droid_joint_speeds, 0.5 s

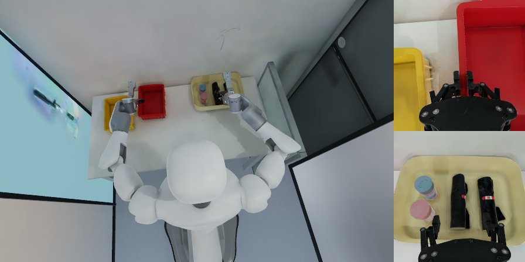R joints 70 44 -67 -88 103 41 -46, 636 -206 187, 74 8 -67, 10 -99 0, 69. L joints -73 35 72 -48 -82 45 12, 697 343 78, 62 0 -78, 0 -100 0, 11. Camera -38 6 1242, 37 -3 -93, -10 -99 -1

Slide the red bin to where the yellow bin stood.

[0.00, 0.00, 0.00, 0.00, 0.00, 0.00, 0.00, 0.00, 0.01, 0.00, 0.03, 0.07, 0.04, -0.05, -0.09, 1.00]
